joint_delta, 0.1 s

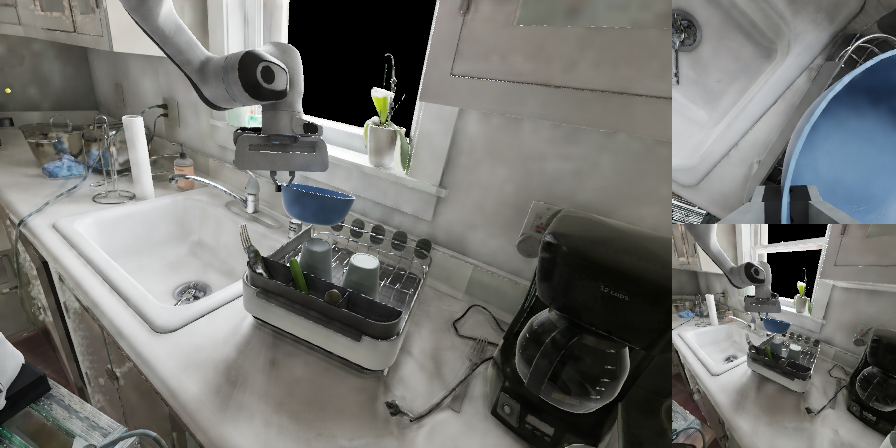R joints -9 10 -14 -120 -14 122 2, 492 -241 244, -20 -18 -96, 49 -87 6, 4. Camera -109 -597 496, 85 31 -43, 39 -91 12

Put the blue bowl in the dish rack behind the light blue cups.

R460585487627512424394496
